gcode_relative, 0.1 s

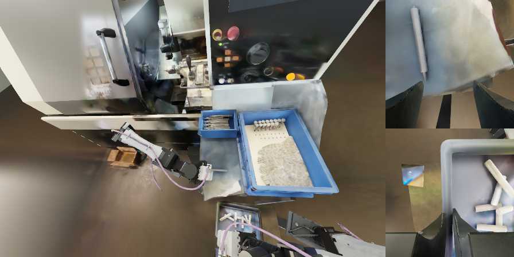R -157 -84 144, -23 62 -75, 96 28 -6, 7. L 15 140 91, 17 -64 -75, -97 -23 -2, 63. Camera -51 -5 805, 37 39 -84, 43 -88 -22

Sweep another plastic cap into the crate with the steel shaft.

T1 G91 G1 X4.0 Y-0.2 Z12.0 A0.2 B1.2 C-1.7 S0.0
T2 G91 G1 X-12.1 Y4.7 Z3.3 A1.1 B0.2 C-1.0 S72.6
